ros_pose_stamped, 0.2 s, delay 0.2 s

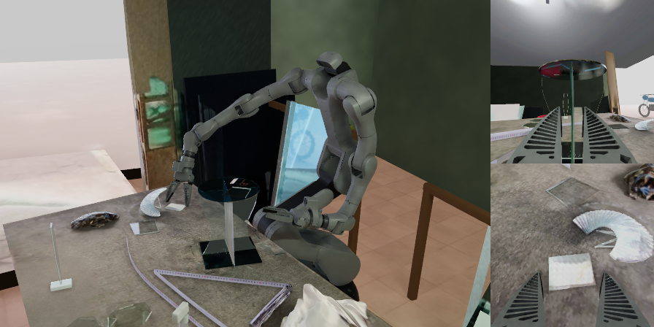R 653 -308 18, 36 35 -86, 69 -72 0, 111. L 378 225 164, 96 -9 27, -9 -100 -1, 39. Camera 1006 1690 959, -32 -88 -34, -94 34 0
right_pose: {position: {x: 0.6528, y: -0.3082, z: 0.0183}, orientation: {x: -0.896, y: -0.361, z: -0.240, w: 0.099}}
right_gripper: {position: 0.1108}
left_pose: {position: {x: 0.3780, y: 0.2254, z: 0.1640}, orientation: {x: 0.603, y: -0.033, z: 0.797, w: 0.032}}
left_gripper: {position: 0.0394}

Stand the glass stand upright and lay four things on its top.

right_pose: {position: {x: 0.6530, y: -0.3081, z: 0.0175}, orientation: {x: -0.895, y: -0.362, z: -0.239, w: 0.098}}
right_gripper: {position: 0.1037}
left_pose: {position: {x: 0.3782, y: 0.2256, z: 0.1643}, orientation: {x: 0.602, y: -0.032, z: 0.797, w: 0.031}}
left_gripper: {position: 0.0398}
